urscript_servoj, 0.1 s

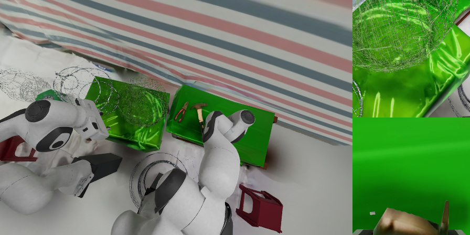R joints -19 40 -3 -100 3 140 27, 614 -522 75, 0 0 -100, -11 -99 0, 48. L joints -11 -26 -11 -157 -11 139 71, 368 123 271, 12 -8 -99, -63 -77 -1, 77. Camera 384 -265 900, 20 7 -98, 36 -93 0
servoj([-0.3297, 0.6954, -0.0607, -1.7522, 0.0587, 2.4454, 0.4697]) # right
rq_move(97) # right
servoj([-0.1841, -0.4601, -0.1993, -2.7434, -0.1853, 2.4268, 1.2345]) # left
rq_move(4) # left

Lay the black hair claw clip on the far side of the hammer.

servoj([-0.3847, 0.8298, -0.0589, -1.5400, 0.0629, 2.3663, 0.4204]) # right
rq_move(118) # right
rq_move(1) # left
